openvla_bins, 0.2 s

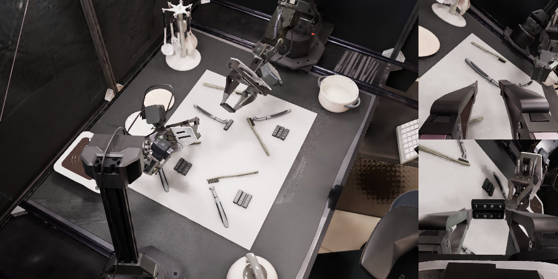R 58 -99 1119, -55 83 -2, -70 -48 -53, 41. L -53 -51 1136, 45 -49 75, 80 -14 -58, 29. Camera 989, 0 -56 -83

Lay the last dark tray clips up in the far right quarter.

129 122 135 149 123 119 0 126 122 132 138 111 142 128
